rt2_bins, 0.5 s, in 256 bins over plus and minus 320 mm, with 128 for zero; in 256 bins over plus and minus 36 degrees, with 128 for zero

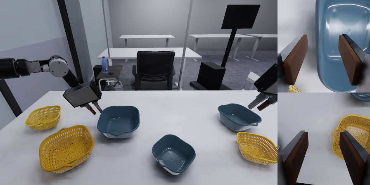R 536 -435 243, 28 18 -94, -1 -98 -19, 31. L 672 222 117, 16 -33 -93, 1 -94 34, 31. Base. Camera 129 -1 537, 87 1 -49, 1 -100 -1

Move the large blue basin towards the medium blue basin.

0 128 128 128 128 128 128 151 127 126 124 127 129 128 152 128 128 128
